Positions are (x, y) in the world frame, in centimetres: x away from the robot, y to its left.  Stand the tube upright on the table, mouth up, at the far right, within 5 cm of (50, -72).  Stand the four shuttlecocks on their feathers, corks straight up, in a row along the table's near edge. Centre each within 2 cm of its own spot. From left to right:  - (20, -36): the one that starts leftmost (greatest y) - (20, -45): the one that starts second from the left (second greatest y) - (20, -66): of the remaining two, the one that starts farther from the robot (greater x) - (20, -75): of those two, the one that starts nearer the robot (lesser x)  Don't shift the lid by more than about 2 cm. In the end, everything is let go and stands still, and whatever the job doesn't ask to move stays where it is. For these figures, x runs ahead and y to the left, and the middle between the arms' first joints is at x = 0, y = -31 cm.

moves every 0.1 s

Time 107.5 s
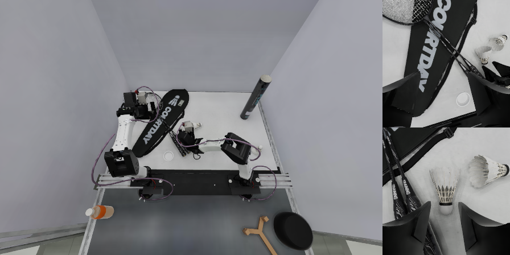C559 R499733370479547586597498525047 L444693381525573564597477489086

R498519511
R497515511
R496511510501500501500
R495506507
R496503505
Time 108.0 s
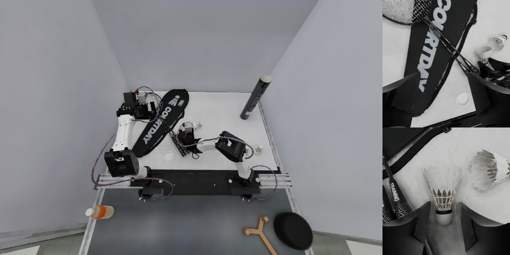C559 R498739373481547586597498523047 L444693381525573564597477489086

R497501503501499501492
R499500502500499500492
R500501501500499500484
R500501501500499499484
R500501500500498499484
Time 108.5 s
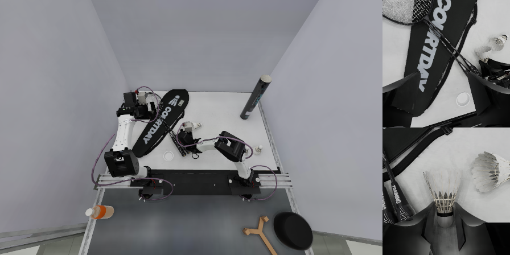C559 R498739374480546587597500522029 L444693381525573564597477489086

R500501500500498499484
R500501500499498499492
R501502499499498498492
R501502499499498498492
R501502499
R501503499
R501502499
R501502499
R501502499
R501502499
R501502499
R501502499
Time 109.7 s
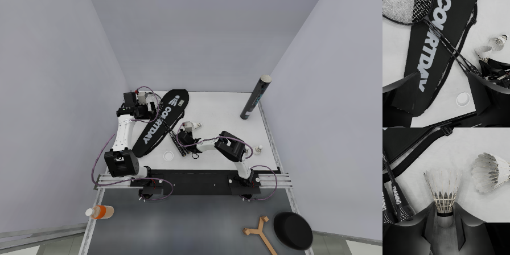C559 R498739374480546587597500522029 L444693381525573564597477489086

R501502498
R500502498
R500502498
R501502498
R500495498
R500488498
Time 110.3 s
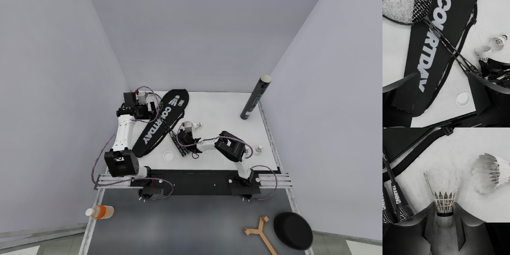C559 R498739374480546586597499523029 L444693381525573564597477489086

R502474497496498500490
R503460495493498501490
R508459486483496504490
R512463478474496508490
R519477467464497510490
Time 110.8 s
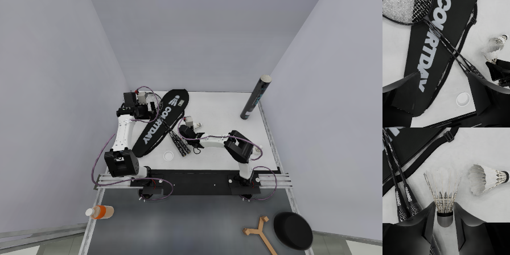C559 R499728373475556579596506526029 L444693381525573564597477489086

R525491459456499510490
R528498452452503510490
R529498448449506510490
R530494446449510511490
R530490446449513511490
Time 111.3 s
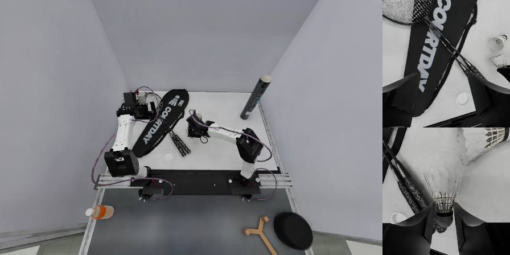C559 R510727364471585544596527511029 L444693381525573564597477489086

R530487446450517510490
R529484447450519509490
R527481448450522507490
R526479449450523506490
R525477450451525504490
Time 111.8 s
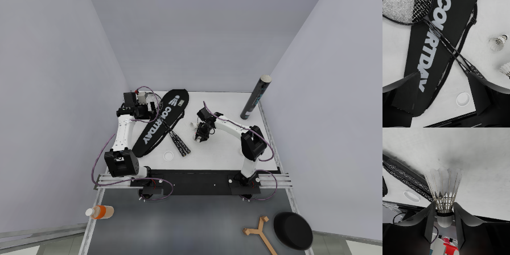C559 R521723353468595503590532471029 L444693381525573564597477489086

R523478450450525503490
R520479453452524501490
R517480457454523501490
R512492463460520500490
R509504467465517499490
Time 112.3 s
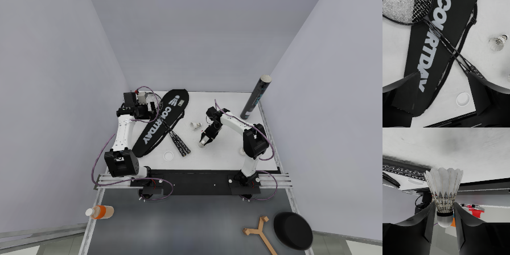C559 R528718345461588473577516438029 L444693381525573564597477489086

R506517471473511498490
R504524474479507498490
R502521480485505499490
R500516485489504500490
R500508488491503500490
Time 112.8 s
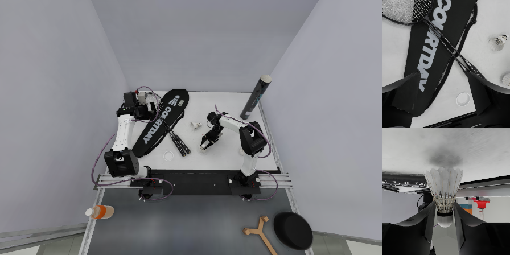C559 R529726341460584464574506433029 L444693381525573564597477489086

R500504488491503500490
R501501487491503499490
R502500486491503499490
R502500485491503499490
R502500485491503499490
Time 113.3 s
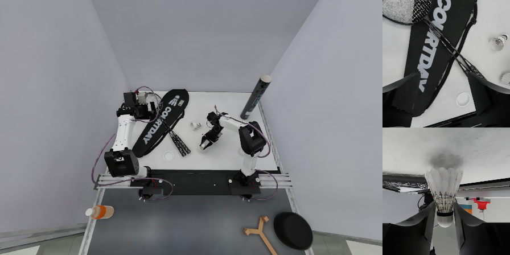C559 R528727342459584465574507433029 L444693381525573564597477489086

R503500485490503499490
R503499485490503499490
R503499485490503499490
R503499485490503498490
R502499485490503498490
R502499485490503498490
R503500485491502498490
R505505477489500496490
R508510470487498493490
R508512470486498493490
R508513473486499493490
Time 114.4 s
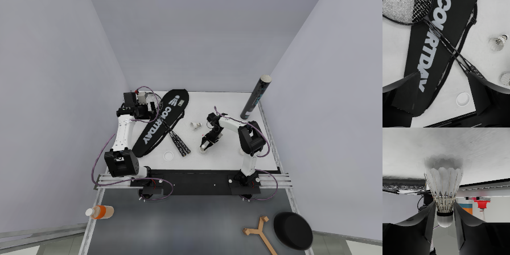C559 R529729341460584462574504432029 L444693381525573564597477489086

R507511475487499493490
R507508476488499494490
R507506477489499494490
R507505477489499494490
R507505477489499494535
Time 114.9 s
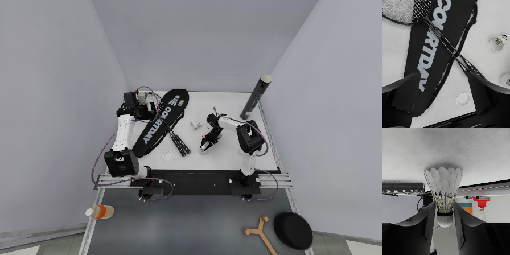C559 R529730340461583460574502432032 L444693381525573564597477489086

R507505477489499494535
R507505477489499494528
R506503478490499495500
R506501480491499495500
R506500483492500496500
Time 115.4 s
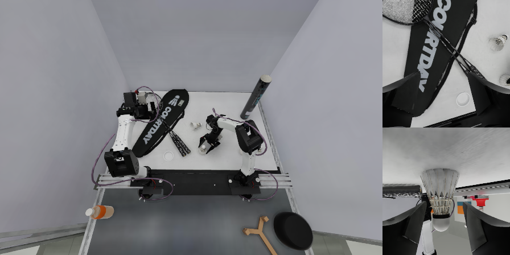C559 R529732339463583458574499433062 L444693381525573564597477489086

R507493485492500496500
R508486487492500496500
R511473496492502494500
R513460507493503494500
R512455525494507491500
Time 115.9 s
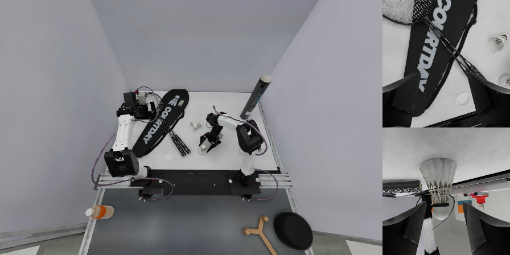C559 R530726341465583457573496432062 L444693381525573564597477489086

R513457536493510488500
R508472541493512486500
R502486542493513486500
R497495541494513487500
R494497544496514488500
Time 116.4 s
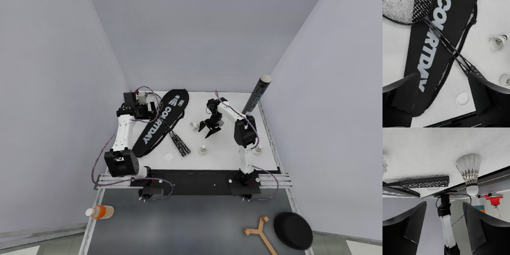C559 R528718364467588465564494424062 L444693381525573564597477489086

R493497546499514490500
R493497546500515491500
R495497544502516493500
R496498543502516494500
R498501542503518495500
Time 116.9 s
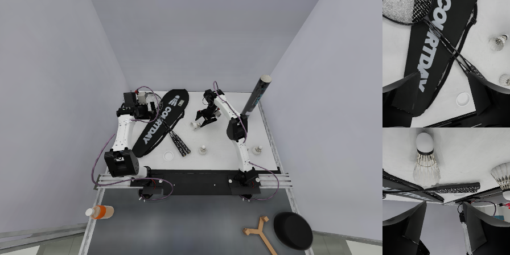C559 R522718386467592481552501415062 L444693381525573564597477489086

R500503544504519496500
R505513524499516495500
R508520508496512495500
R508525497494508496500
R505523497497505498500
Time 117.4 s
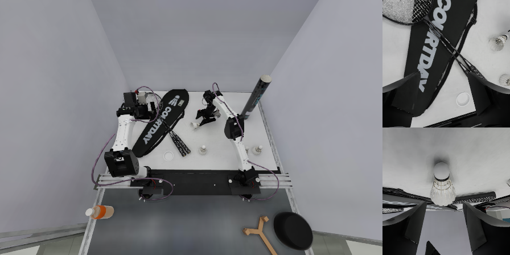C559 R523729392470594481541495409062 L444693381525573564597477489086

R501506503502504501500
R500496506505503502500
R500486506505503502500
R500482504504503501500
R501480502503503501500
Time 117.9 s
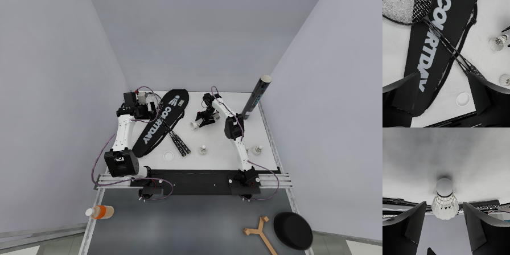C559 R522734393470594483541497409062 L444693381525573564597477489086

R502481501502503501500
R502481500502503501500
R502481500502503501500
R502481499501503501500
R502481499501503501500
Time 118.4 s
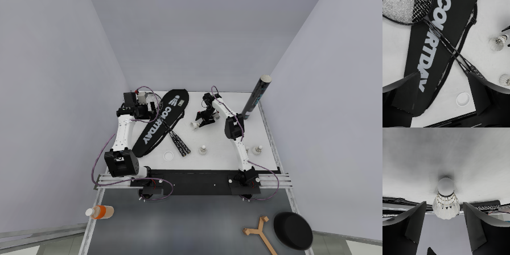C559 R522734394470594484541498409062 L444693381525573564597477489086

R502481499501503500500
R502481499501503500500
R502481499501503500500
R502481499501503501500
R502481499501503501500
R502482498
R503486498
R503490497
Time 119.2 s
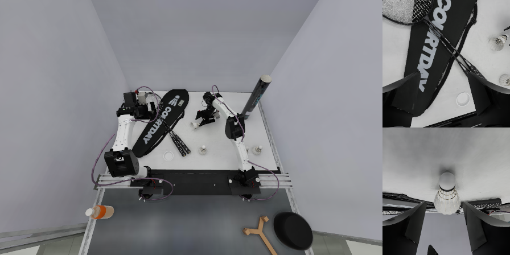C559 R522732394469594486540499408062 L444693381525573564597477489086

R503491497
R503491497
R503491497
R503491497
R503491497
R503491498
R502493498
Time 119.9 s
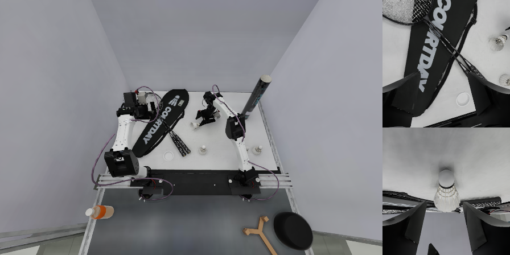C559 R522730394469594487539500408062 L444693381525573564597477489086

R502496498
R502498497
R502498498
R502498498
R502498498
R502498498
R502498498
R502498498
R502498498
R502498498
R501498497
R501498497
R500498498
